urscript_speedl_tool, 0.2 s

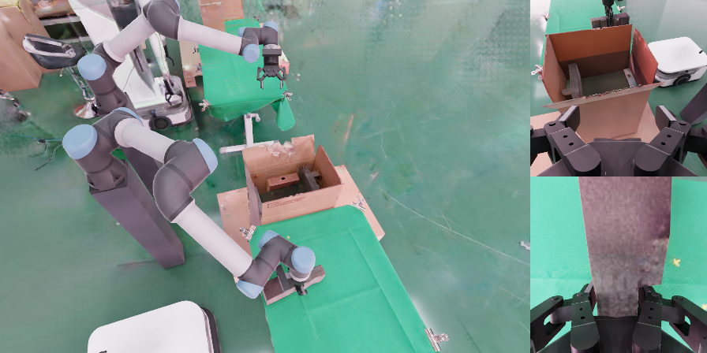R 123 1115 285, 0 100 0, -34 0 94, 45. L 33 784 1128, 2 65 -76, -100 0 -4, 85. Camera 1187, 0 80 59, 100 0 0

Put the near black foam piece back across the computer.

speedl(in_tool([0.000, -0.005, -0.004, 0.00, 0.00, 0.00]), a=5) # right
rq_move(242) # right
speedl(in_tool([0.000, 0.000, 0.000, 0.00, 0.00, 0.00]), a=5) # left
rq_move(0) # left
